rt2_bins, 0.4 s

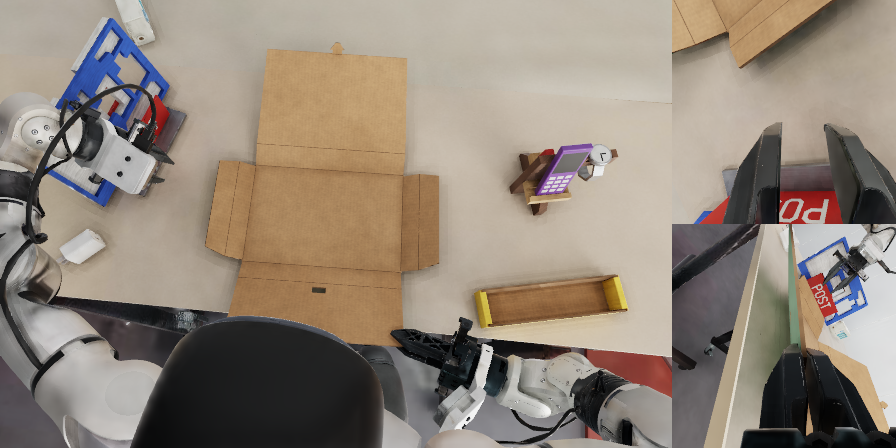R 135 -92 62, 20 97 -17, 48 5 87, 2. L 298 267 72, 15 -46 -87, -87 36 -34, 24. Camera 83 -21 684, 29 6 -96, 19 -98 0

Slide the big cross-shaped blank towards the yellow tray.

0 128 128 128 129 128 128 255 128 128 128 128 128 128 181
